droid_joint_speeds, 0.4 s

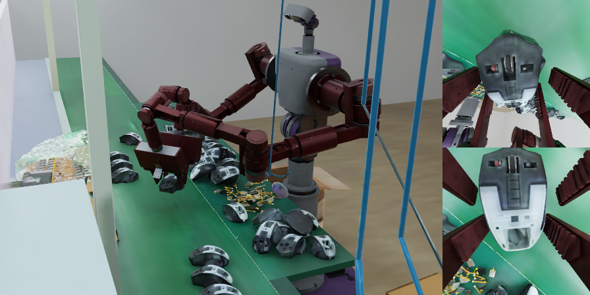R joints 155 -106 -116 -64 24 112 -5, 526 45 106, 19 19 -96, 71 -70 0, 66. L joints 9 91 -20 -48 -94 98 -94, 554 71 109, -29 -28 -91, 70 -71 -1, 88. Camera 947 1676 836, -32 -88 -34, -94 34 0

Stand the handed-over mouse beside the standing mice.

[0.00, 0.00, 0.00, 0.00, 0.00, 0.00, 0.00, 0.32, -0.19, -0.03, -0.02, 0.13, -0.03, 0.17, 0.16, 0.04]
